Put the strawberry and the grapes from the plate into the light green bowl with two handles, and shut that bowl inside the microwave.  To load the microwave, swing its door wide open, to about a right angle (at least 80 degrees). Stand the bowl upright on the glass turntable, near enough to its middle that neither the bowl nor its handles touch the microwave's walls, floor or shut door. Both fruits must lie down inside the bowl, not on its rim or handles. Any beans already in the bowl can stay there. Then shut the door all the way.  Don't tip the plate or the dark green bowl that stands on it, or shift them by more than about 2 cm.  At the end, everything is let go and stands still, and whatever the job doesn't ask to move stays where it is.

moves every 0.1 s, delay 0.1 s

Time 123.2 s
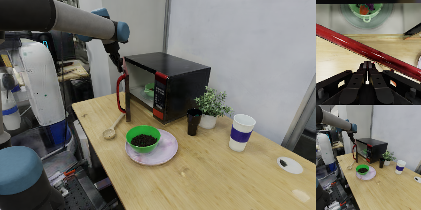C529 R449580493521597516560500420001

R562504517
R548504516
R537505513
R524505509
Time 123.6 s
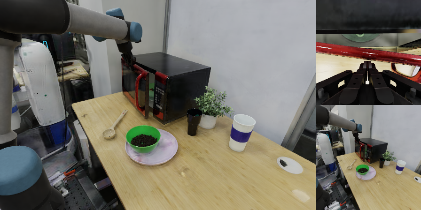C529 R467580496521596516560500420001

R515505506
R508505503
R505505502
R503505501
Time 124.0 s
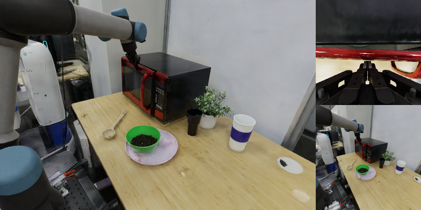C529 R471580498521596516560500420001

R502505500
R501505500
R500504500
R500502500
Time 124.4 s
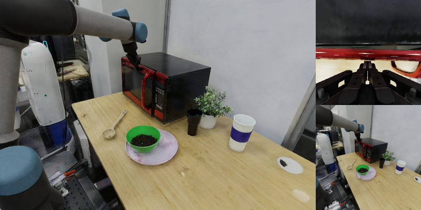C529 R472580498521597516560500420001

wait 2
R500499500
R501499501
R502499501
R502499502
R503499502
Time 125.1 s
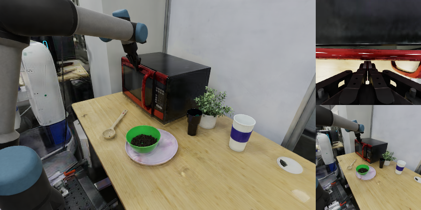C529 R472581498520597515560500420001

R503500502
R503500502
R503500502
R502500502
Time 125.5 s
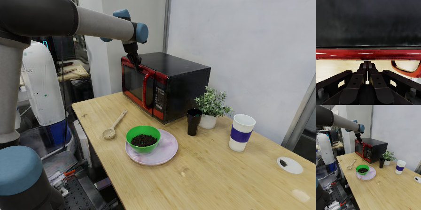C529 R472581499521597515560500420001

R502500502
R502500502
R502500501
R502500501
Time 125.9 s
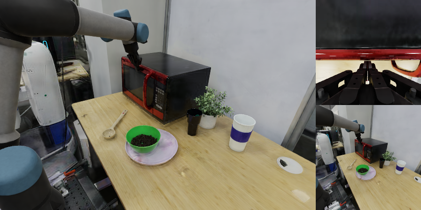C529 R473581499521597515560500420001

R502500501
R502500501
R500500500
hold
R500500499
R499499499
R498499498
R499499498
R491493491
R484487485
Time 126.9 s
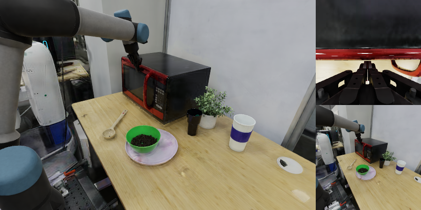C529 R473581499520597515560500420001

R478476474501500499540
R473467465501500499540
R474459458500500499540
R477453453500500500540
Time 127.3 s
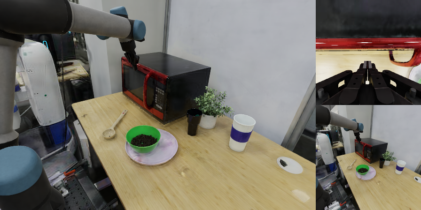C529 R469577494520597515560500420006

R482459459500500500540
R487466467500500500540
R491477478500500500540
R495486487500500500540
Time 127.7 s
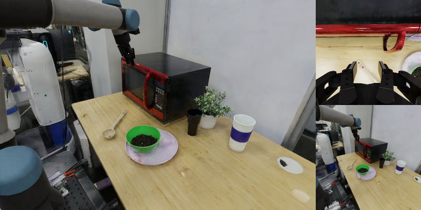C529 R464567485520597515560500420044

R497492492500500500538
R498495495501500500527
R499497497501500500513
R499498498501500499505
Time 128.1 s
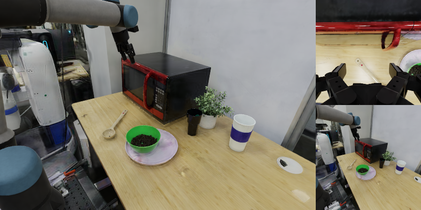C529 R463565483520597515560500420082

R499498499
hold
hold
hold
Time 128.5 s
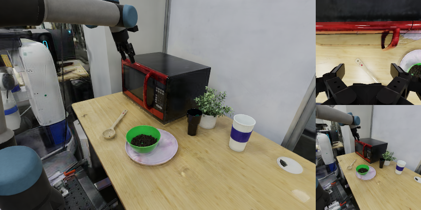C529 R463565482521597516560500420085

hold
hold
hold
hold
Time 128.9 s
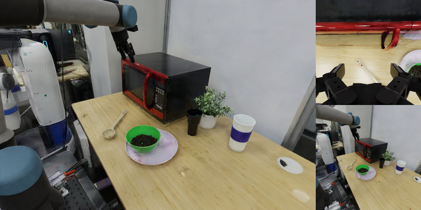C529 R463565482521596516560500420085

hold
hold
hold
hold
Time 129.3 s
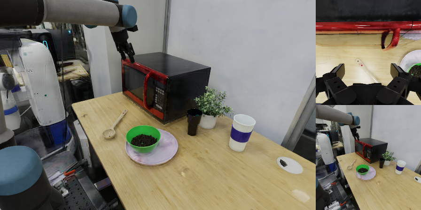C529 R463565482521596516560500420085

hold
hold
hold
hold
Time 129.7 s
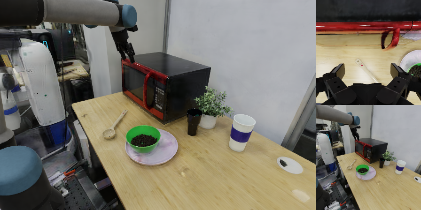C529 R463565482521596516560500420085

done
